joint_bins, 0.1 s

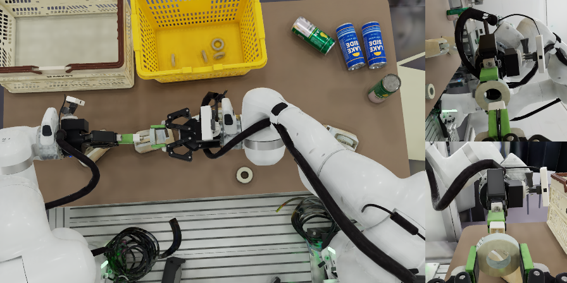R joints 17 4 27 -138 126 118 -150, 336 140 211, 0 100 -1, 100 0 -1, 44. L joints -120 21 135 -158 -85 68 59, 335 209 217, -1 -100 -1, 0 -1 100, 3. Camera 112 1 1420, 17 0 -99, -6 -100 -1

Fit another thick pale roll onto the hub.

128 128 128 128 128 129 128 11 128 128 128 128 128 128 128 0
